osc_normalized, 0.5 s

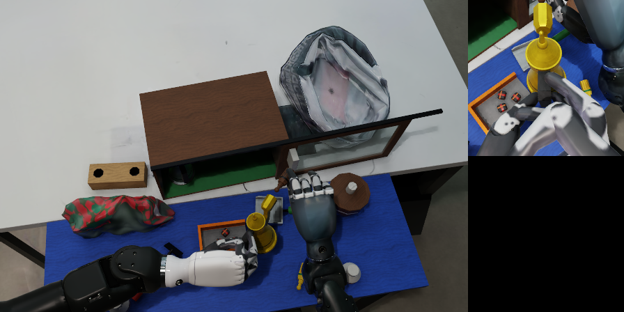R 495 -112 175, 77 63 -12, 9 7 99, 17, tips -74 91 151, -80 132 160, -83 101 130, -110 121 131, -97 103 84. L 371 -15 153, 46 -52 -72, -65 -75 13, 12, tips 65 102 153, 68 139 158, 74 111 130, 101 133 132, 88 112 84. Camera 140 38 957, 46 -5 -89, -11 -99 0

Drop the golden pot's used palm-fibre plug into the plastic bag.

[0.393, -0.108, 0.244, -0.083, 0.360, -0.098, 1.00, 0.000, 0.000, 0.000, 0.000, 0.000, 0.000, 0.000, 0.000, 0.000, 0.000, 0.000, 0.000, 0.000, 0.000, 0.000, -0.002, -0.001, 0.003, -0.001, 0.004, 0.006, 1.00, 0.000, 0.000, 0.000, 0.000, 0.000, 0.000, 0.000, 0.000, 0.000, 0.000, 0.000, 0.000, 0.000, 0.000, 0.000]
